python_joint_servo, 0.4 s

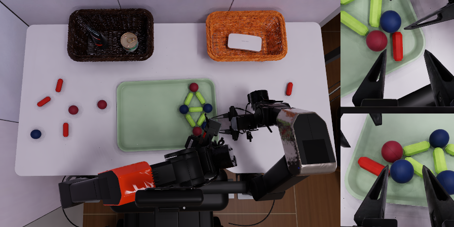R joints 4 112 -41 21 70 -101, 225 -161 53, -4 96 -29, 99 8 11, 41. L joints -76 133 -120 51 22 -49, 172 -133 89, 43 -29 -85, -42 -90 10, 46. Camera 145 -2 874, 15 -1 -99, -2 -100 0
right.servo_j([0.075, 1.956, -0.711, 0.372, 1.225, -1.767])
right.gripper.move(0.041)
left.servo_j([-1.323, 2.319, -2.094, 0.897, 0.381, -0.859])
left.gripper.move(0.046)

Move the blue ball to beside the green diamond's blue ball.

right.servo_j([0.070, 1.708, -0.759, 0.355, 1.011, -1.459])
